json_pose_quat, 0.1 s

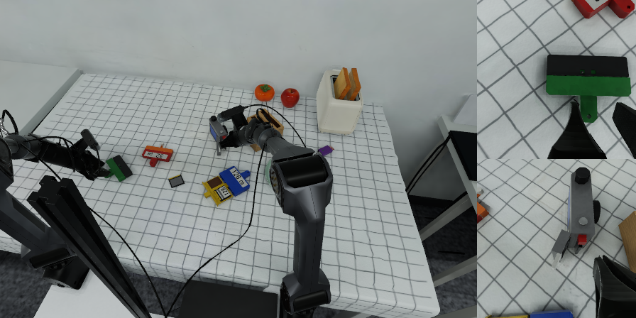R 456 -58 92, 52 41 -75, 63 -78 0, 0. L 295 352 44, 38 -33 -87, -66 -75 0, 39. Camera -158 -172 766, 61 9 -78, 16 -99 1
{"right": {"position": [0.456, -0.058, 0.092], "rotation": [0.116, -0.882, -0.312, -0.333], "gripper": 0.000}, "left": {"position": [0.295, 0.352, 0.044], "rotation": [0.093, 0.905, -0.338, 0.242], "gripper": 0.039}}

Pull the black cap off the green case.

{"right": {"position": [0.456, -0.058, 0.091]}, "left": {"position": [0.295, 0.353, 0.030], "rotation": [0.091, 0.908, -0.334, 0.237], "gripper": 0.038}}
